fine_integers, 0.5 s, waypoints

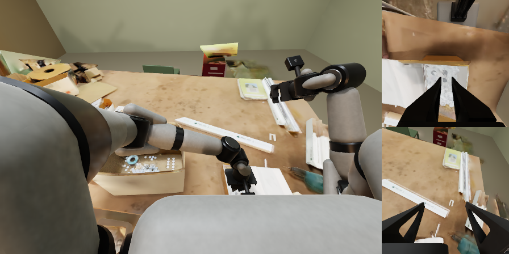R 553 -309 345, 75 -13 -65, 2 -98 21, 89. L 287 -124 69, -14 -1 -99, -3 100 0, 22. Base. Camera 62 58 659, 70 0 -72, 0 -100 0
55283,-30939,34468,26918,1509,12141,8913,28704,-12446,6920,399,-29958,60,2170,0,0,0

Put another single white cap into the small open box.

55283,-30943,34452,26926,1507,12167,8912,30774,-7578,22085,318,-29953,152,5032,-26,16,-7
